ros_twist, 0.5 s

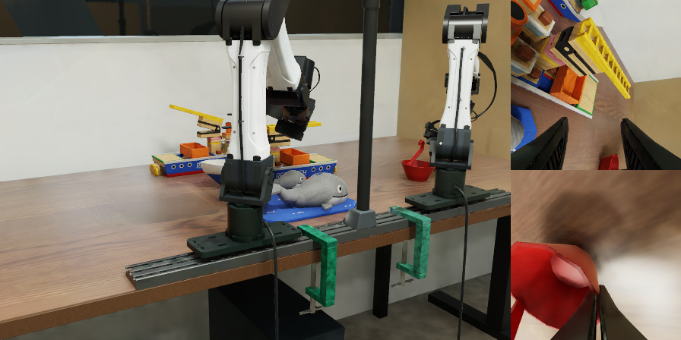R 224 -439 39, 15 33 -93, -39 -85 -36, 4. L 324 -55 166, 77 -48 -42, 14 -51 85, 45. Camera -784 651 379, 86 -46 -24, -47 -88 0

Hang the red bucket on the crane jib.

right_twist: {linear: {x: 0.027, y: 0.005, z: 0.077}, angular: {x: -0.01, y: 0.00, z: -0.02}}
right_gripper: {position: 0.000}
left_twist: {linear: {x: 0.006, y: -0.024, z: -0.009}, angular: {x: 0.19, y: -0.16, z: -0.15}}
left_gripper: {position: 0.045}
